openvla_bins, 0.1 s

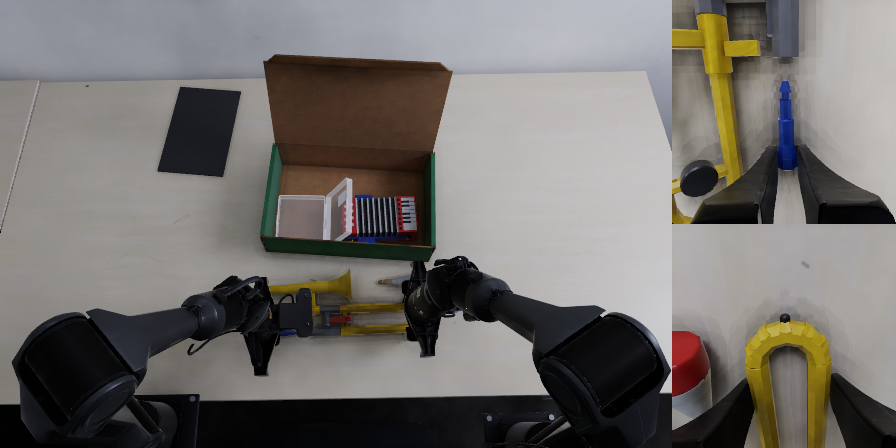R 138 169 900, -15 39 91, 4 92 -39, 55. L -119 198 891, 7 39 92, 5 92 -39, 14. Camera 911, -1 -39 -92

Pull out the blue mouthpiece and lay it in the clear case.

128 128 128 128 128 129 37 128 128 128 128 128 128 31
